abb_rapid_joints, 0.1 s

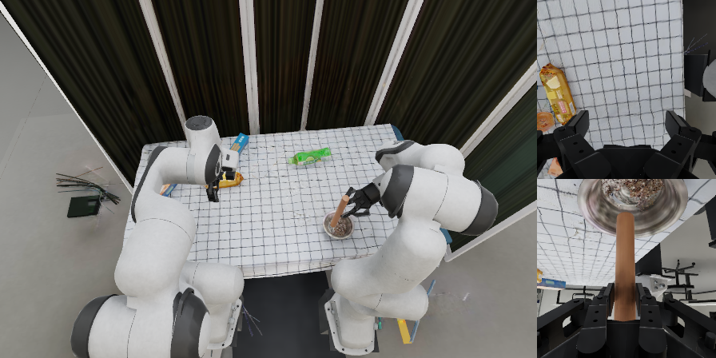R joints -18 9 -5 -139 37 95 -25, 328 -231 152, -36 79 -50, -91 -42 -1, 24. L joints -1 -41 -1 -153 0 111 45, 326 243 301, -2 1 -100, -100 2 2, 85. Camera -178 40 1165, 54 3 -84, 4 -100 -1
T_ROB_R: MoveAbsJ [-17.8,9.3,-4.8,-139.0,36.7,95.1,-24.7], vmax, fine, tool0;
T_ROB_R: g_MoveTo 24.2;
T_ROB_L: MoveAbsJ [-0.9,-40.6,-0.6,-153.3,0.1,111.5,45.0], vmax, fine, tool0;
T_ROB_L: g_MoveTo 84.9;

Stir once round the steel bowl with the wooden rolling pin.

T_ROB_R: MoveAbsJ [-17.9,3.0,-5.1,-140.9,36.0,94.2,-21.0], vmax, fine, tool0;
T_ROB_R: g_MoveTo 0.0;
